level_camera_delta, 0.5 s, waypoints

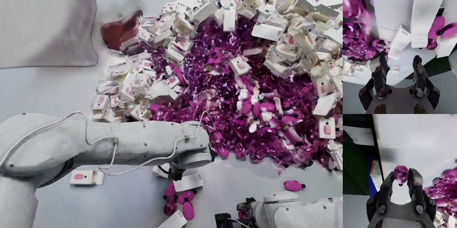R 240 729 -16, -4 100 0, -12 -1 99, 37. L -3 709 133, -20 98 -3, 20 1 -98, 66. Camera 805, 0 90 43, 100 0 0

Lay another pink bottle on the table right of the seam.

R522543492500513502493 L611515475501493501501
